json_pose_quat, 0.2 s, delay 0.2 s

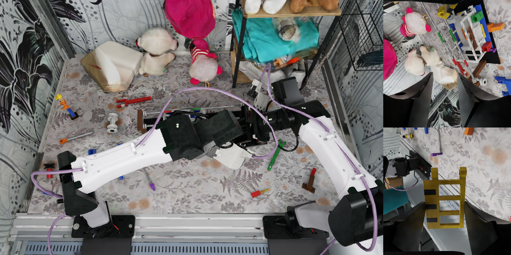R 207 -114 218, 11 79 -60, 23 -61 -76, 55. L 222 -12 270, 55 -23 -80, -69 41 -59, 34. Camera -157 -10 963, 49 3 -87, 1 -100 -3
{"right": {"position": [0.207, -0.114, 0.218], "rotation": [0.436, -0.891, -0.080, -0.101], "gripper": 0.055}, "left": {"position": [0.222, -0.012, 0.270], "rotation": [0.189, -0.480, 0.819, -0.252], "gripper": 0.034}}

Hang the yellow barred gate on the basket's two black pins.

{"right": {"position": [0.264, -0.085, 0.235], "rotation": [0.481, -0.868, -0.099, -0.075], "gripper": 0.014}, "left": {"position": [0.200, -0.058, 0.278], "rotation": [0.273, -0.363, 0.865, -0.214]}}
